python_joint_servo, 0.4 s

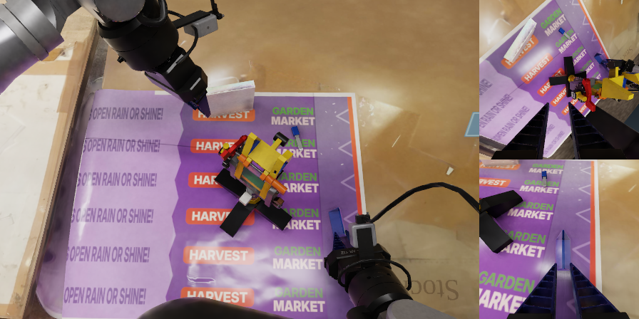R joints -27 -67 75 -121 19 44 -3, 333 -189 20, 68 27 -68, 36 -93 0, 23. L joints -83 56 -60 -69 107 83 85, 456 132 240, -2 -41 -91, -45 -81 37, 33. Camera 153 -4 862, 34 7 -94, 21 -98 0
right.servo_j([-0.473, -1.166, 1.307, -2.115, 0.329, 0.766, -0.055])
right.gripper.move(0.023)
left.servo_j([-1.442, 0.979, -1.049, -1.208, 1.873, 1.444, 1.487])
left.gripper.move(0.033)

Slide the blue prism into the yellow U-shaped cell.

right.servo_j([-0.520, -1.251, 1.305, -2.241, 0.251, 0.802, -0.093])
right.gripper.move(0.000)
left.servo_j([-1.474, 0.990, -1.067, -1.278, 1.867, 1.436, 1.208])
left.gripper.move(0.034)
